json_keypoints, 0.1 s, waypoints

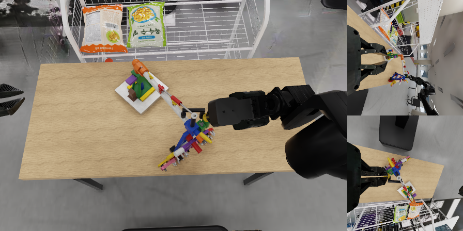R 410 -94 222, 26 44 -86, 94 10 33, 0. L 475 401 240, 34 -91 -23, -94 -35 0, 18. Camera 157 10 846, 38 -2 -92, -3 -100 0
{"right": {"points": [379.1, -146.6, 325.3, 400.6, -95.1, 218.5, 419.4, -93.0, 225.2]}, "left": {"points": [435.1, 510.5, 266.7, 457.6, 394.2, 239.7, 493.3, 407.3, 239.5]}}

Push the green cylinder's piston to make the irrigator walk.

{"right": {"points": [377.6, -148.3, 316.0, 397.8, -97.2, 208.9, 416.6, -95.2, 215.2]}, "left": {"points": [436.1, 510.3, 266.8, 457.6, 393.9, 239.5, 493.2, 406.7, 239.4]}}
